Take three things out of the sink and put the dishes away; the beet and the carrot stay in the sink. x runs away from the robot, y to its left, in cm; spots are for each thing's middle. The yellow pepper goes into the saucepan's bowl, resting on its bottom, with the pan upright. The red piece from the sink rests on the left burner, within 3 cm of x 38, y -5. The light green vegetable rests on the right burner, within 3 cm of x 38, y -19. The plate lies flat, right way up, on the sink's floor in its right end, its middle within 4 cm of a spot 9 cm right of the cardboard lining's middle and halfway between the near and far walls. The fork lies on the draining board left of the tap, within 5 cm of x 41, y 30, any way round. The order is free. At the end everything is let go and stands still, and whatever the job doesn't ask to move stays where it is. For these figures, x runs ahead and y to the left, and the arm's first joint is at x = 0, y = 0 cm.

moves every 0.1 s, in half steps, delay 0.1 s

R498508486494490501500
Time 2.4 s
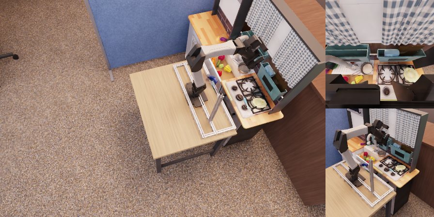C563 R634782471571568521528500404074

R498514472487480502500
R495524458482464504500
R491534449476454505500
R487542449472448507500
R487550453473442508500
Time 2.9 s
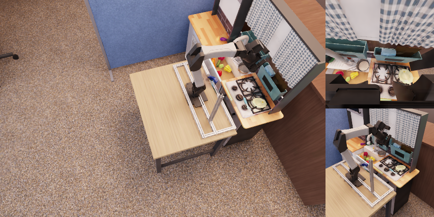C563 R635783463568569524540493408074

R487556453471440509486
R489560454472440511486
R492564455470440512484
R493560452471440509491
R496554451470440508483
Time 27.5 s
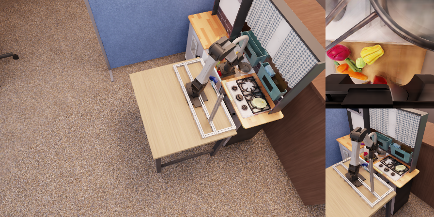C563 R605850501506595532534528410059

hold
R500500500502500499493
R500500500502500499493
R501500502500500500487
R502498504501500497487
R504498505501500497487
R504498503501500497487
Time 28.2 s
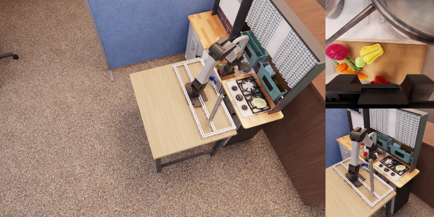C563 R605850501506595532534528410041

R505498502501500497487
R504498503502500499487
R503498501500500500493
R503498501500500500493
R503498501500500500493
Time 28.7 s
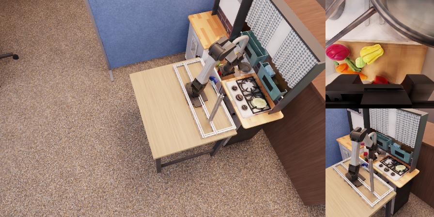C563 R605850501506595532534528410038

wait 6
R502498504
R504498503
R504498503
R504498503
hold
hold
hold
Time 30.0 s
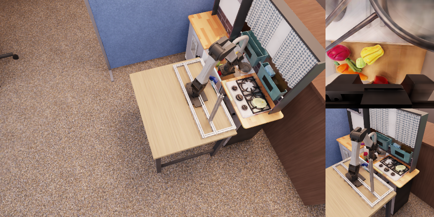C563 R605850501506595532534528410038

hold
R502480499
R506460499502500499490
R526440494505510496490
R547420491507520492490
R562414481508534489490
R565420473506544490490
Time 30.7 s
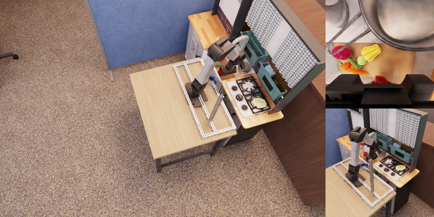C563 R607843499505595530528527408038

R560430467504548494490
R558434463502550495490
R559436461503552492490
R560436458503554492490
R560438454503554492490
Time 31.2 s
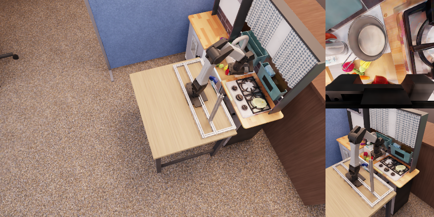C563 R618831492514595527499527404038

R559440452501554493490
R560442449501552493490
R561444447500552491490
R562446444502554490490
R559448443500554491490
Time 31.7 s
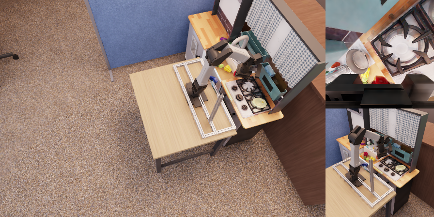C563 R629823481523595519467526409038

R560448440501554493490
R561450438500554491490
R561460438499552494490
R555472438498552496490
R537486458499536498490
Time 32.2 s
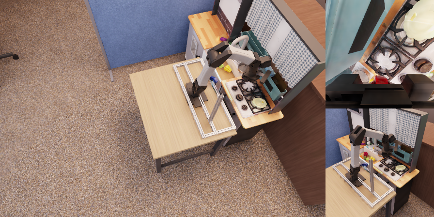C563 R641814469531595510440527425038

R529506464498532501490
R526516466499528503490
R521514474499522503490
R516522481500516500490
R512524492501510497490
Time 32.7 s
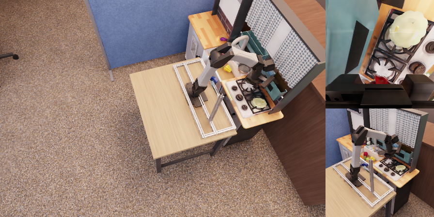C563 R646815463531595503427526437038

R507532492500506500490
R494540492500506504490
R487542491499504507490
R485540492499504507490
R486538493499504507490
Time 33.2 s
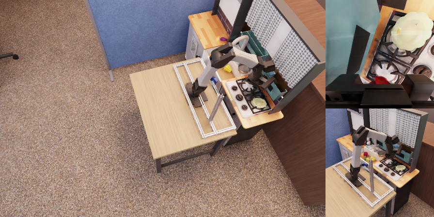C563 R649817463534594503426528438038

R486540493499504507490
R486542493499504507490
R486538493499504507490
R483532493499502507490
R484526494501502506490
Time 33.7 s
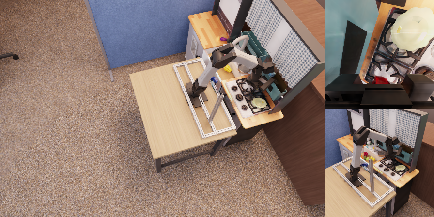C563 R649821463533594503426528439038

R486524493
R486524493
R487524495
R488518497
R493510499
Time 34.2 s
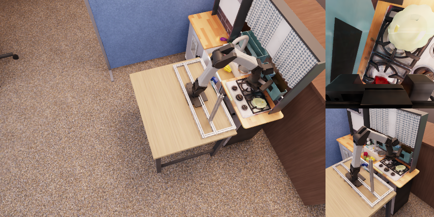C563 R648823462532595502425527439037

R496506502
hold
hold
hold
hold
R500498500500500500524
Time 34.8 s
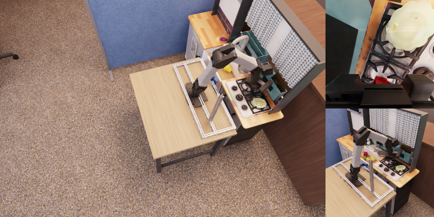C563 R647824462531595502425526439037

R500498500500500500524
R501500502500500500517
R500500500
R500498500
R501500502
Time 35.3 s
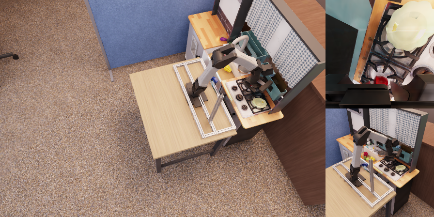C563 R647824462531595502425526439061

R501498502
R496480500
R491460500
R489440501
R499414503500500491500
R502410514500492478500
R499422525499486470500
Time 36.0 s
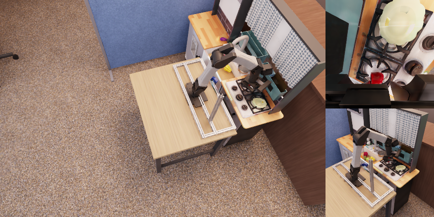C563 R642821461524597501423520439061

R481452535497476466500
R457486549494466469500
R444508554492462473500
R444510554492460470500
R447506552491460467507
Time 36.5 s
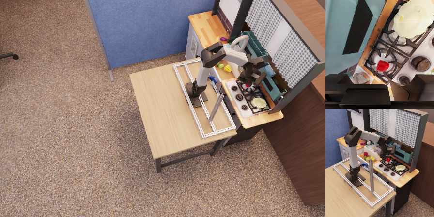C563 R637817470543590507439535429061

R448502549490462465507
R449504546490462465507
R452508543490464465500
R452510543487464464505
R452510543487464464500
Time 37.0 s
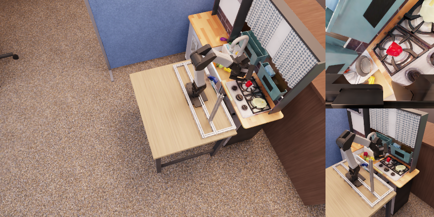C563 R626821482560578520469545416071

R454510544487464464500
R458510542488466461500
R459510544488466461500
R459512544488468461500
R466520549487470464500
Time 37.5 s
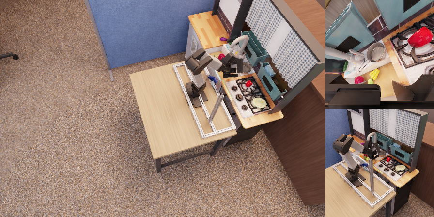C563 R616825494570562536504547412074

R473528546485474469500
R481532529484482481500
R491536518483490488500
R501528517487494491500
R505526520489494492500
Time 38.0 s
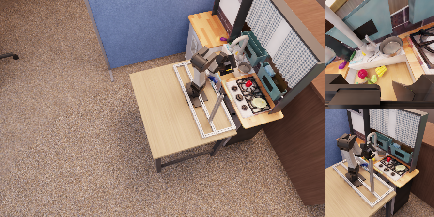C563 R611830503572552546525542413074

R506518517490496494500
R506508517494498492500
R510500517497498493500
R515496517497500493500
R518496518497500495500
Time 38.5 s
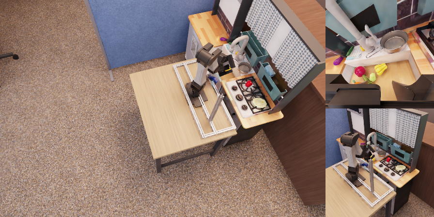C563 R610837505570555545528537412074

R521490525498500492500
R525486528500500491500
R521482525502500490500
R520478519502500490500
R517478516503500492500
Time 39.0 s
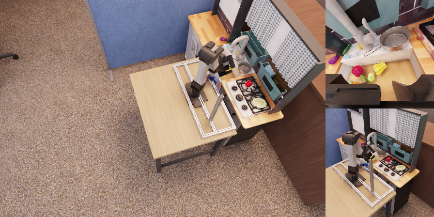C563 R611840506570556544528536411074

R517476516503500492500
R517476516503500492500
R517476516503500492500
R513480514501500493500
R508488507
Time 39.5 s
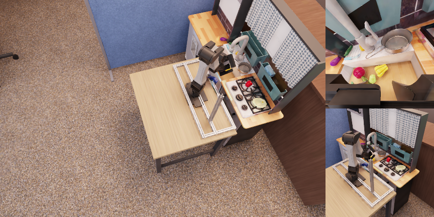C563 R612838508571555545529536411074

R504494503
R503496501
hold
hold
hold
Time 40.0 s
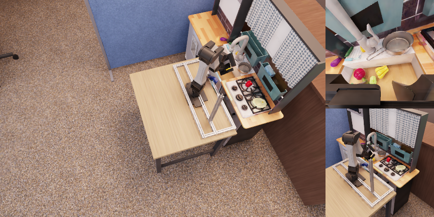C563 R613838508572554544529535411074

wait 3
R516498506503496496500
R533500509504492494500
R544520517499488494500
R538548515493486499500
R523556511490484503500
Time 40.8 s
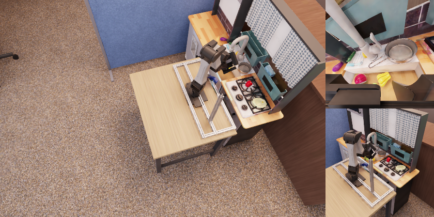C563 R619836511574548547533535412074

R514552511491488504500
R511542513494490505500
R509538514495494504500
R504536509498494505500
R502532504498496505500
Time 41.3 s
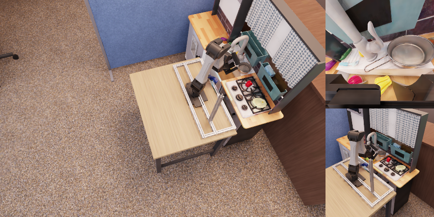C563 R623843514572550548537532413074

R499532503498496505500
R502530504
R502532504498496505500
R499534503498498505500
R498530501498498505500
